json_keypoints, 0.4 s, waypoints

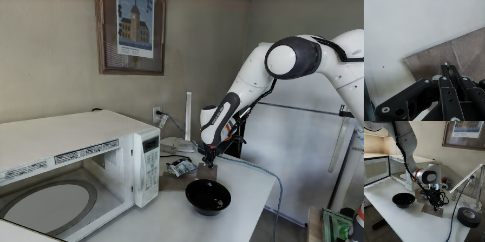R 580 -237 28, -1 -22 -98, -1 98 -22, 8. Camera 197 563 522, 58 -77 -27, -79 -61 6
{"arm": {"points": [581.7, -210.4, 144.9, 580.1, -250.0, 30.8, 579.9, -223.1, 24.8]}}

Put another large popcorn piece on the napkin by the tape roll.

{"arm": {"points": [585.1, -212.5, 142.8, 585.2, -256.5, 29.5, 585.0, -218.6, 21.4]}}
